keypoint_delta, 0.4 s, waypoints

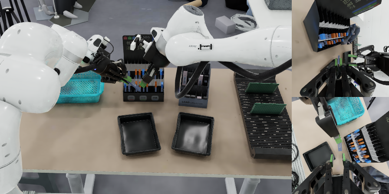R -4 804 968, -45 89 6, 26 7 96, 30. L -71 818 990, 76 65 8, 65 -75 -9, 6. Camera 968, 0 68 74, 100 0 0

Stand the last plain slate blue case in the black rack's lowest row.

R579484492534516491538515499 L568469510436559528435539527
